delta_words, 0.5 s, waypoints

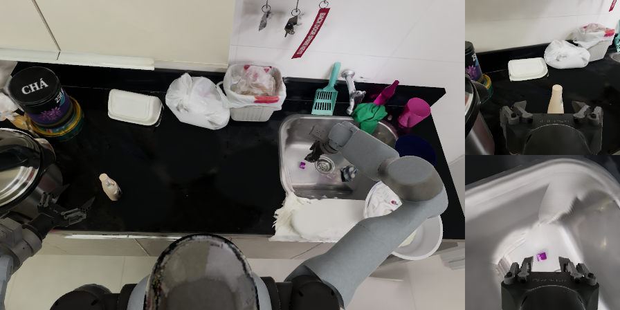R 425 1139 589, -8 96 28, 48 -21 85, 47. L -352 898 312, 35 46 81, 92 0 -40, 86. Camera 1296, 9 89 45, 100 -10 0

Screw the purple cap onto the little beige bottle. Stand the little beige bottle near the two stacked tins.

R right 6 down 72 away 3 tipnear 7 ccw 9 tipright 11 close 2 L right 8 down 67 near 14 tipnear 2 cw 7 tipleft 1 close 1
